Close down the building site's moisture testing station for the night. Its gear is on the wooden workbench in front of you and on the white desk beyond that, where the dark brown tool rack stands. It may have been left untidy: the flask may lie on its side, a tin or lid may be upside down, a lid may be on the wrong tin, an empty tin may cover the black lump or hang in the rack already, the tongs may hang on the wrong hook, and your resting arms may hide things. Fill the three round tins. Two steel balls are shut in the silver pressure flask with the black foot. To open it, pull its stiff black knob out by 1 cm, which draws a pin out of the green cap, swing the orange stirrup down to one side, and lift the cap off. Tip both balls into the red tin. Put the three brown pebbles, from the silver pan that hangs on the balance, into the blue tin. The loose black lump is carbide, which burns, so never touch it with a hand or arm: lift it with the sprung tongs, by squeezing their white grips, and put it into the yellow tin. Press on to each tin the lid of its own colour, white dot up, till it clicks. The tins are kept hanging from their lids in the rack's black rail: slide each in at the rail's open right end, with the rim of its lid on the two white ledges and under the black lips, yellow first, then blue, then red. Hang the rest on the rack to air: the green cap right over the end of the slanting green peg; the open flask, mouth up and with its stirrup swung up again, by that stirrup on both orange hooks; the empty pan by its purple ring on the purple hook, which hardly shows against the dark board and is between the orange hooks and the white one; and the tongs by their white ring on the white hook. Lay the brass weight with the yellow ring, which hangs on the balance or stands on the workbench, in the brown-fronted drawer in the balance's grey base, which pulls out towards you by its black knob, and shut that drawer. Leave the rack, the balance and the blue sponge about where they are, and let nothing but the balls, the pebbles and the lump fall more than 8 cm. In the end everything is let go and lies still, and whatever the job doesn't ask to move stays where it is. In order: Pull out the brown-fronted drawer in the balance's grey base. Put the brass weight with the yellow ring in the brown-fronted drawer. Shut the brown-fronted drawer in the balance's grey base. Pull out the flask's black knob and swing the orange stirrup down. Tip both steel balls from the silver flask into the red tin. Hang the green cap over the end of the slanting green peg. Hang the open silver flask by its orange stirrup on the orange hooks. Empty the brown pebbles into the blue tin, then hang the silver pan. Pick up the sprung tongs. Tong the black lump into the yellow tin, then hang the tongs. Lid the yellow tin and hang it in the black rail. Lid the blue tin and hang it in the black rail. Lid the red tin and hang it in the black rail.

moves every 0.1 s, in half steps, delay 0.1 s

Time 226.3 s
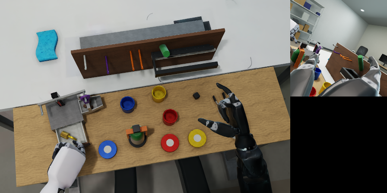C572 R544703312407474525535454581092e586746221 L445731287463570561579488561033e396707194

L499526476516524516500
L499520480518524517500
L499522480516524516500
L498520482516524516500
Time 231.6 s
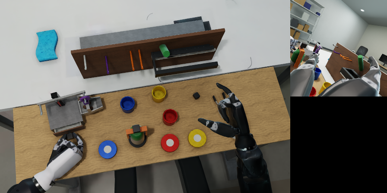C572 R544703312407474525535454581092e586746221 L442746300482534592598502518017e405722198

L492500517
L492500511
L495500509
L495500509
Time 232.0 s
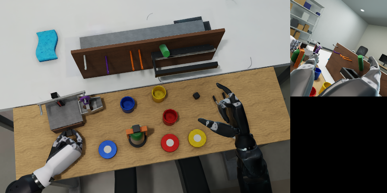C572 R544703312407474525535454581092e586746221 L441746302482534592598502518017e405722199

L495500507
L495500505
L495500505
L495500505
L495500505
L495500505
L495500505
L495500505
L495500505
L495500505
L495500505
L495500505
L495500505
R494492499501496496500 L495500505500500500526
R490484499501492492500 L495500505500500500526
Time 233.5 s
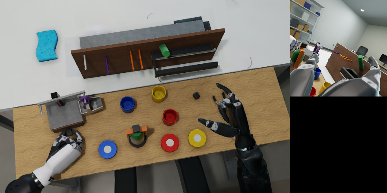C572 R544703312407475525534454582092e587746222 L441746302483534592598502518018e405722200

R482464496502484484500 L496492499500500500515
R473448494505478478500 L503484490500500500505
R469434494508474473460 L505470478
R466430495508472471460 L504460468498500498500
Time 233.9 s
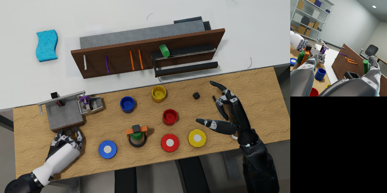C572 R540697311402485515520452585080e592744228 L441745302482534592598502519032e405721199

R466426495510472471477 L506460473491498493500
R466424495512472471492 L509466481485496488500
R466432495512472471500 L513470494480496483500
R466438495512474469500 L514476502477494479500
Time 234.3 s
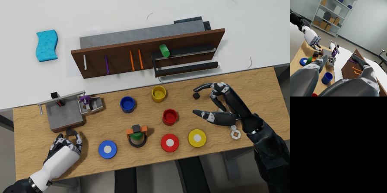C572 R532686310400503494494449586044e602736245 L442738298482543588597495522032e402717196

R466464497510474469500e548422593 L513474510477492477500
R468482498510472471500e544422579 L515470512477492477500e473462533
R475502505510476471500 L515470512477494477500e469452536
R475508507510476473500 L513472512476494481500
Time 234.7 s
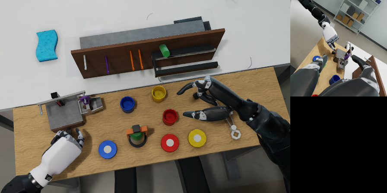C572 R523683308407525473464450579044e608723262 L445734299488565575592480533033e399713200

R468514500508474473500 L514470514476494481530
R467510502508474473500e506432561 L516472512477494479530e481464536
R467510504508474473500e500428563 L515470512479492477514e479456536
R471504506510476473500 L511470512479492479500
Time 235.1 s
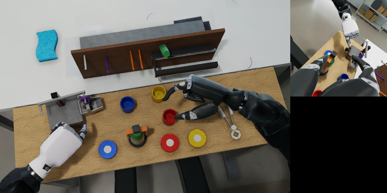C572 R516689305419540457442458570044e609714271 L448731301495578562587472542060e396708206

R469502506509476475500 L512470514477494479500
R464506501507474475500 L514472514477494479500
R461508503507474475500 L514472514477492479500e487460537
R458506500507472477500 L515472512477492477500e485456534
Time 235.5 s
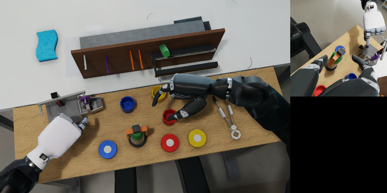C572 R510694305437556445423469557044e604704281 L450727303507588546578466553060e394703211

R456506498507472477500 L508472515479492479500
R454506498507472477500e437442546 L510472515479492479500
R452506498507472477500 L510474515477490479500
R452504498507472477500 L510472515477490477500
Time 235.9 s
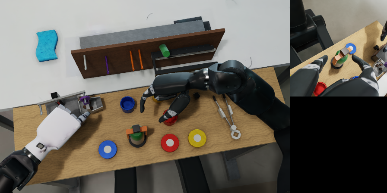C572 R503700304461567437410484540044e594695289 L453722304520593530569465564060e393698217

R450504495507472477500 L512472516477490475500
R448510493507470475500 L512474518477490477500e500484528
R453512490507474481500e424446522 L512472518477490477500e502484529
R457514486504480484500e440454514 L510474515477490477500
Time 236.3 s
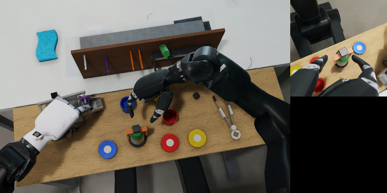C572 R497705303486573433402501522044e580687295 L456718306536592514557466575060e393697222

R473506492505490493500 L510474515477490477500
R483504494 L512474516475490476500
R493504495 L516478514475488476500
R496504497 L518482513477488475500
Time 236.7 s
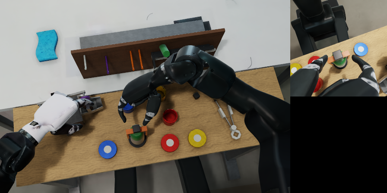C572 R492707301494575434401506516044e574682296 L458715308551586499546473584060e394696226

Re501482504 L533506498477490475500
Re503478505 L542528488477490477500
R501494504 L552544477477492477500
R501488506 L554552471477494477500
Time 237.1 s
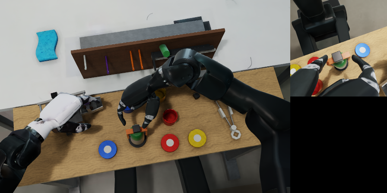C572 R492710300495575434401507515044e574681297 L464717308565575491535481592060e397700228

R502494502 L546548472480496481500
R500496502 L546548474482494483500
L546544476482492483500
L546544474482494483500
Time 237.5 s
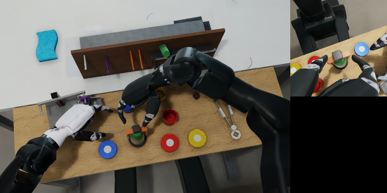C572 R492709301495575434401507515044e574680297 L473726303575565485529489595060e401709227

Re502484502 L529526482489498488500
Re502482502 L522522487493498491500
R501494504 L521520491493496493500
R499494504 L521522491493498493500e506508501
